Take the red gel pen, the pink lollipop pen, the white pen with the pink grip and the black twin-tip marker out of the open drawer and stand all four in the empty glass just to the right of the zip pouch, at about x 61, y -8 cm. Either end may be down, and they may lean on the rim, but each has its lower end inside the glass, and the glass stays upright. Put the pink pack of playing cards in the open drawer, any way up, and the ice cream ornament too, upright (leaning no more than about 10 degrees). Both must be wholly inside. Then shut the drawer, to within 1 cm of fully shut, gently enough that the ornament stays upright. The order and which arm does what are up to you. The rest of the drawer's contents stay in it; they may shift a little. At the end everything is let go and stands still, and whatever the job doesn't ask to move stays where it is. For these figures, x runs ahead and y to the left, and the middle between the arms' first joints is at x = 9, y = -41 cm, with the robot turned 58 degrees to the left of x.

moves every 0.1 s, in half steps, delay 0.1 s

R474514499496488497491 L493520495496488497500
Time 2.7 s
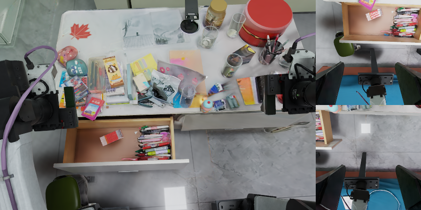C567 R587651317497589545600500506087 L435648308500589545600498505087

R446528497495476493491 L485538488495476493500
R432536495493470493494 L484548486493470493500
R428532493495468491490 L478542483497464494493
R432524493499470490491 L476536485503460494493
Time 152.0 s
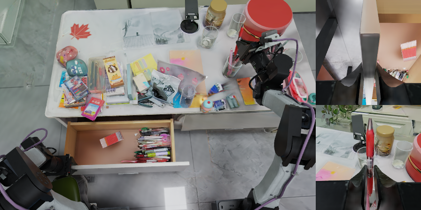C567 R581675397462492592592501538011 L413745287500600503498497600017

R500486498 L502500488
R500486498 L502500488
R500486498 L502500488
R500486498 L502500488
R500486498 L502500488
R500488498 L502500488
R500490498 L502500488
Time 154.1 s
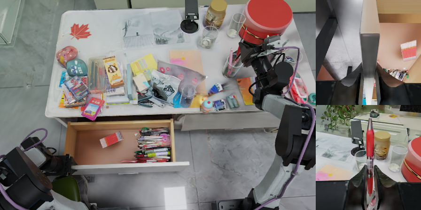C567 R582674394463484592593497537011 L413745287500600503498497600017

R502604484486496502490 L502500488
R502596486486496502490 L502500488
R504594484486496502490 L502500488
R502592484486496502490 L502500488
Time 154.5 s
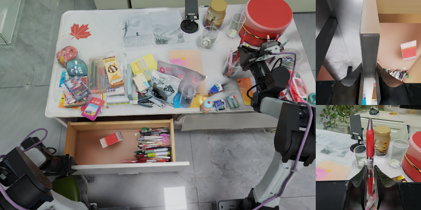C567 R583680393464484592593497536011 L413745287500600503498497600017

R502596484483496504490 L502500488
R500596484483496504490 L502500488
R500596484483496504490 L502500488
R500590486484496502490 L502500488
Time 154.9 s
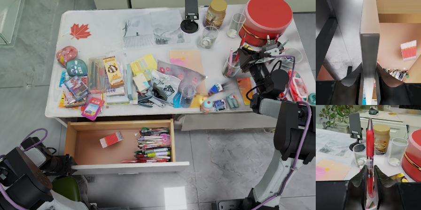C567 R584682393464484592593497536011 L413745287500600503498497600017

R498586486482496502490 L502500488
R498580486482496502514 L502500488
R498580486482496502514 L502500488
R498580486482496502512 L502500488
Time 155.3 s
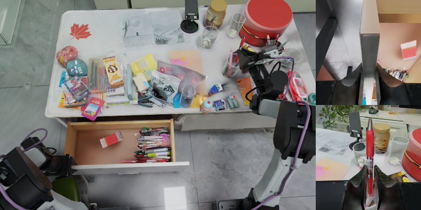C567 R584683393464484592593497536012 L413745287500600503498497600017

R498580486482496502500 L502500488
R499570490484496502500 L502500488
R499548494490496503500 L502500488
R498520498 L502500488
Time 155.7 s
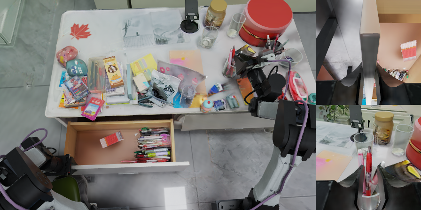C567 R584692391463489592593500537023 L413745287500600503498497600017

R498504498 L502500488
L502500488
L502500488
L502500488
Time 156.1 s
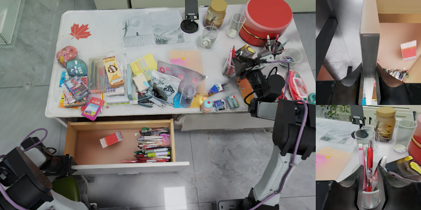C567 R583693391462490592593501538023 L413745287500600503498497600017

L502500488
L502500488
L502500488
L502500488
L502500488
L502500488
L502500488
L502500488
R508488487500502500495 L502500488
R512478471500502500495 L502500488
R517470446500500498500 L502500488
R518464426498498498500 L502500488
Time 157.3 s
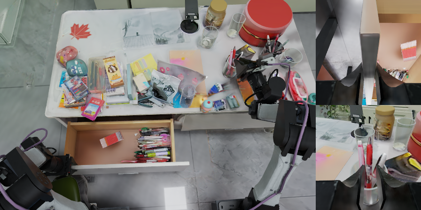C567 R585694388463491593593502537019 L413745287500600503498497600017

R512460439 L502500488
R483456443499488490500 L502500488
R455454444496482483500 L502500488
R449458447494480483500 L502500488
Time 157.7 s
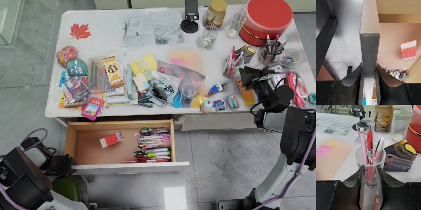C567 R588694379464495593593504537019 L413745287500600503498497600017

R440464448489478478500 L502500488
R428482446483476478500 L502500488
R419498441477476477500 L502500488
R412500436475474477500 L502500488
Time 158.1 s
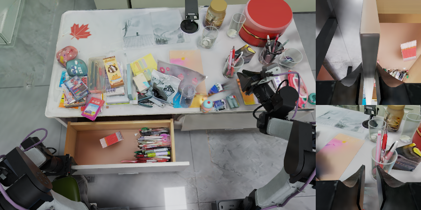C567 R582688370457500590590498543019 L413745287500600503498497600017

R416506434471474474500 L502500488
R420510433471474476500 L502500488
R421512429469474474500 L502500488
R419516425469474474500 L502500488
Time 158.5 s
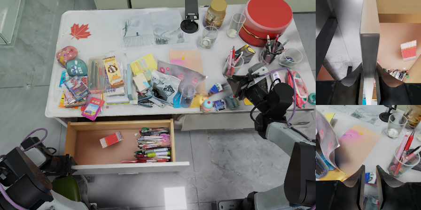C567 R570686362447513584584492554019 L413745287500600503498497600017

R423514425469476476500 L502500488
R427508426471476474500 L502500488
R431502426471478472500 L502500488
R434494433475480473500 L502500488
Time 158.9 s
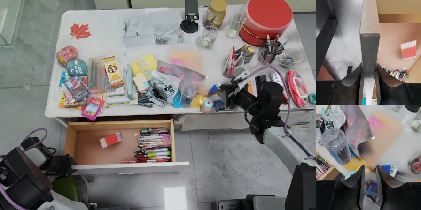C567 R556689350438532572574493567019 L413745287500600503498497600017

R434486433477478473500 L502500488
R436486431477480473500 L502500488
R440486432477480473500 L502500488
R441488430478480471500 L502500488
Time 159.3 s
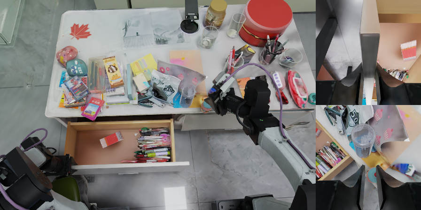C567 R544689342434546560565494576019 L413745287500600503498497600017

R441490428478478471500 L502500488
R447490430477480473500 L502500488
R445496430477480473500 L502500488
R445502430476480471500 L502500488
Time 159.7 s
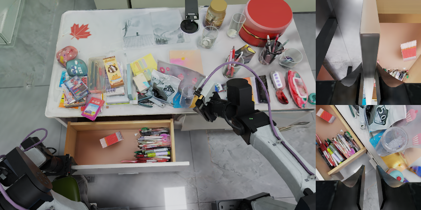C567 R533690333434559547555496583019 L413745287500600503498497600017

R448508435478480471500 L502500488
R450522435474480470500 L502500488
R452530435472480468500 L502500488
R456526440476480471500 L502500488
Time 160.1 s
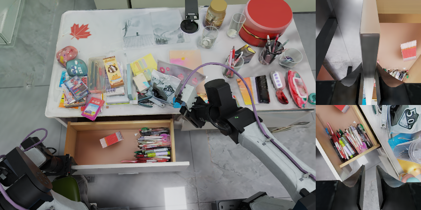C567 R523692325437570533545499589019 L413745287500600503498497600017

R451528441476478471500 L502500488
R453530441476478471500 L502500488
R455530446475480473500 L502500488
R455536444475480473500 L502500488
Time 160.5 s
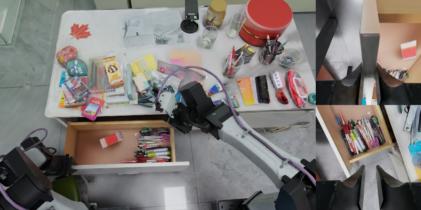C567 R512698318442580518534504594019 L413745287500600503498497600017

R457540444476480471500 L502500488
R457538446475480473500 L502500488
R456544448474480470500 L502500488
R460548450474480470500 L502500488
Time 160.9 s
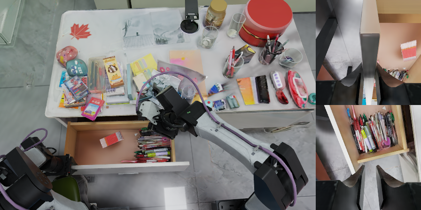C567 R503706312450586504525510596019 L413745287500600503498497600017

R460552450474480470500 L502500488
R463556447474478470500 L502500488
R465554445474476470500 L502500488
R465552445474476470500 L502500488
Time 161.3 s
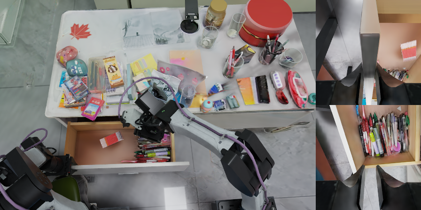C567 R493716309459591491517518597019 L413745287500600503498497600017

R482532451477480475500 L502500488
R486532450477480475500 L502500488
R485536448475478475500 L502500488
R473548446473476472500 L502500488
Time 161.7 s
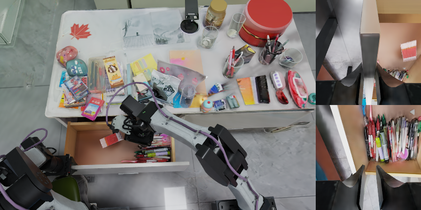C567 R485725307467593482512523597019 L413745287500600503498497600017

R478564437471476472500 L502500488
R489568430469476472500 L502500488
R497562431471478474500 L502500488
R504560440475482478500 L502500488
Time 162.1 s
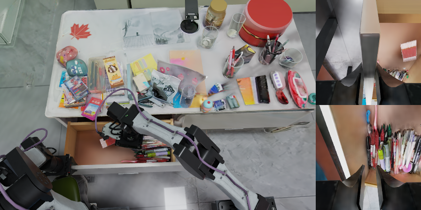C567 R477738304476593473506529595019 L413745287500600503498497600017

R510562443478486481500 L502500488
R515562446480488481500 L502500488
R514542451484490486500 L502500488
R512534457485490488500 L502500488
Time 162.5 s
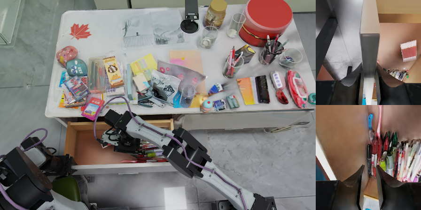C567 R476751301483593467504534594019 L413745287500600503498497600017

R509526461489492492500 L502500488
R507528465489492494500 L502500488
R507530465491492495500 L502500488
R509530463489492492500 L502500488
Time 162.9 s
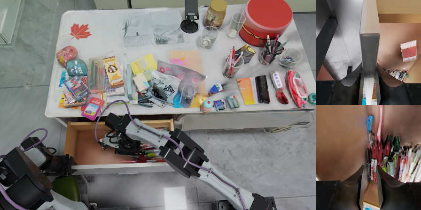C567 R476756300484593466504535594019 L413745287500600503498497600017

R511528461489492492500 L502500488
R511524461489492490500 L502500488
R509518463489492492500 L502500488
R509516465489494492500 L502500488
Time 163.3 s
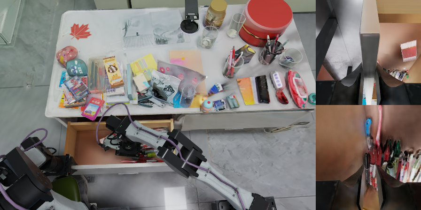C567 R476761299484593466504535594019 L413745287500600503498497600017

R506514467491494495500 L502500488
R506508469491494495500 L502500488
R506502469491494495500 L502500488
R510500467489494492500 L502500488
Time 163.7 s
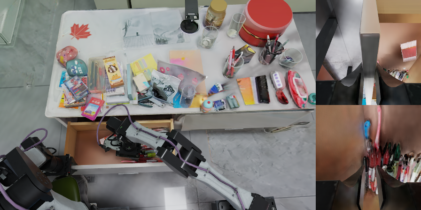C567 R476763299484593466503535594019 L413745287500600503498497600017

R513500465489494492500 L502500488
R513500465489494490500 L502500488
R513500465489494492500 L502500488
R512500467489494490500 L502500488
R513494476491496491500 L502500488
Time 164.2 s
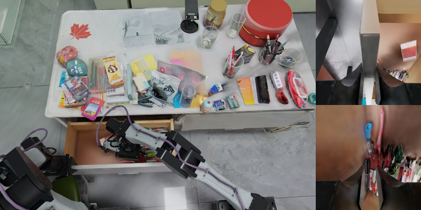C567 R476764297484592465503536593019 L413745287500600503498497600017

R514492486493496493500 L502500488
R515490492495498493500 L502500488
R510492497 L502500488
R504494501 L502500488
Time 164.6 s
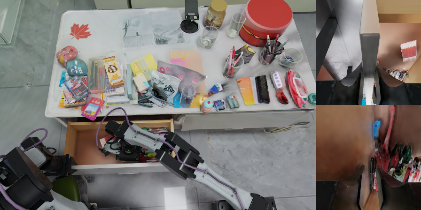C567 R477764294487592462502539592019 L413745287500600503498497600017

L502500488
L502500488
R502502502 L502500488
R502502502 L502500488
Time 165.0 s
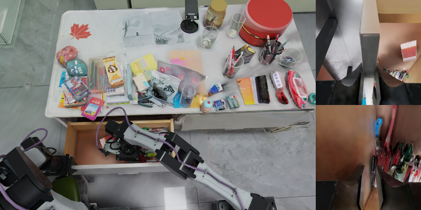C567 R477763294489591461502539592019 L413745287500600503498497600017

R502502502 L502500488
L502500488
L502500488
L502500488
L502500488
R497512494498500500481 L502500488
R492522485492500499481 L502500488
R492528483492500499493 L502500488
R494524481492500497500 L502500488
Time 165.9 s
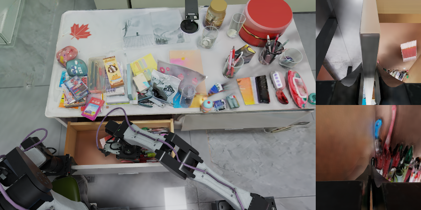C567 R477764294489591461502540592000 L413745287500600503498497600017

R499512480494500497500 L502500488
R492504485 L502500488
R492504485 L502500488
R492508487 L502500488
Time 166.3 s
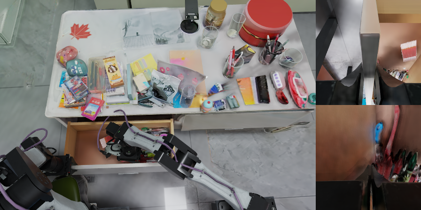C567 R477768292490590458502542591000 L413745287500600503498497600017

R493514489 L502500488
R493520489 L502500488
R491522491 L502500488
R489520494 L502500488
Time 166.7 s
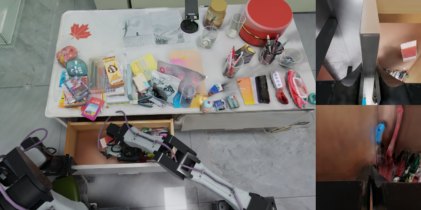C567 R478770292491590457503543590000 L413745287500600503498497600017

R484518496 L502500488
R484518496 L502500488
R486516496 L502500488
R486510496 L502500488
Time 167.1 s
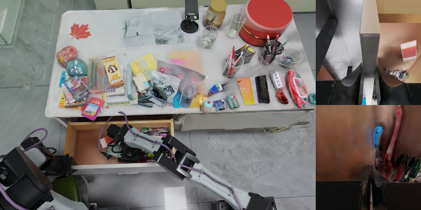C567 R478772292491590457503543590000 L413745287500600503498497600017

R486506496 L502500488
R486506496 L502500488
R486506496 L502500488
R486506496 L502500488
R486504496 L502500488
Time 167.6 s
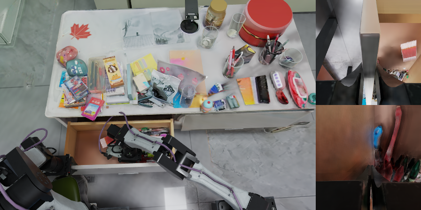C567 R478773292491590457502543590000 L413745287500600503498497600017

R488504496 L502500488
R492502497 L502500488
R494498497 L502500488
R497498496 L502500488
